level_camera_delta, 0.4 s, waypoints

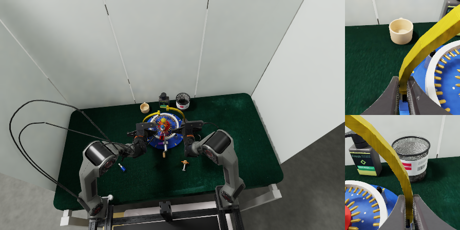R 55 933 544, -11 33 94, 99 4 10, 8. L -180 952 522, -8 50 86, 100 2 8, 8. Camera 1051, -1 85 53, 100 1 0

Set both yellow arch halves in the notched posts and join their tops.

R500514499505500496492 L500500500500500500492
